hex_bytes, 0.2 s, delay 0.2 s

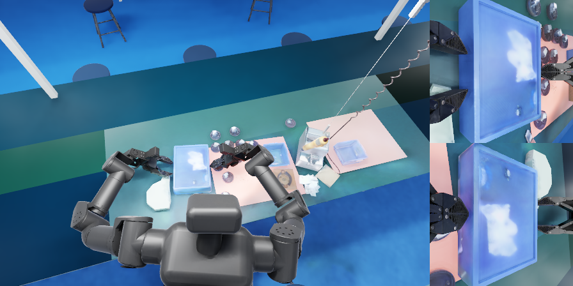R 13 1220 561, -70 71 -4, -7 -1 100, 0. L -213 1227 542, 71 71 5, 7 0 -100, 61. Camera 1272, 2 87 50, 100 -2 0

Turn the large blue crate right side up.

8507F07EE8128277ECFFF8518117F57EE80A80A719
